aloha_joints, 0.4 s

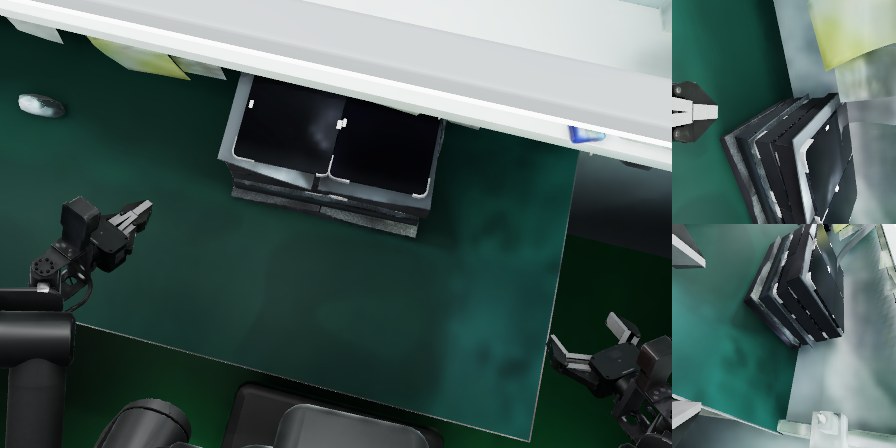R joints 23 -17 -36 -139 -13 57 61, 349 -315 216, 68 57 -46, 55 -81 -19, 107. L joints 32 27 42 -132 23 45 -43, 357 416 200, 79 -32 -52, -37 -93 0, 0. Camera 137 24 1300, 24 6 -97, 25 -97 0
[0.557, 0.479, 0.736, -2.302, 0.398, 0.789, -0.744, 0.00, 0.394, -0.301, -0.629, -2.428, -0.235, 0.990, 1.057, 1.00]

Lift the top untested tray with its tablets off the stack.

[0.299, 0.549, 0.517, -2.125, 0.381, 0.763, -0.650, 0.00, 0.088, -0.340, -0.326, -2.191, -0.343, 0.966, 1.002, 1.00]
